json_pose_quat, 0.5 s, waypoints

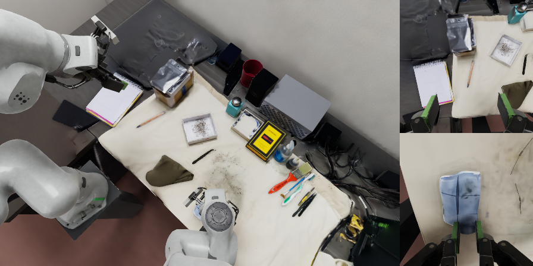R 250 -136 30, -1 -2 -100, 100 1 -1, 26. L 344 353 384, 44 -1 -90, -3 -100 -1, 87. Camera 224 -91 987, 24 22 -94, 67 -74 0
{"right": {"position": [0.250, -0.136, 0.030], "rotation": [0.004, 0.705, 0.709, -0.012], "gripper": 0.026}, "left": {"position": [0.344, 0.353, 0.384], "rotation": [0.000, 0.974, -0.017, 0.226], "gripper": 0.087}}

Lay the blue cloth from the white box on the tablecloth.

{"right": {"position": [0.267, -0.128, 0.032], "rotation": [0.003, 0.706, 0.708, 0.001], "gripper": 0.000}}
